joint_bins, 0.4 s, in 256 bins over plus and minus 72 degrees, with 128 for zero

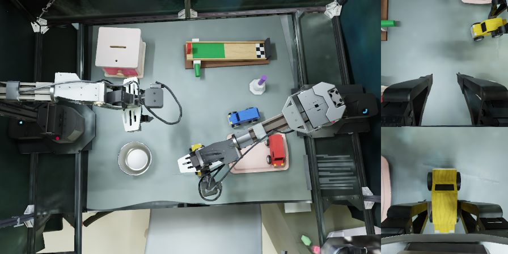R joints 19 29 -10 1 69 -81, -157 -13 52, 0 0 -100, -18 98 0, 36. L joints -2 -21 30 1 55 -4, -4 139 194, -1 -43 -90, -100 0 1, 37. Camera -213 25 1029, 18 -1 -98, -6 -100 0

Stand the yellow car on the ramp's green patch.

127 123 124 128 137 129 0 128 128 128 128 128 128 163
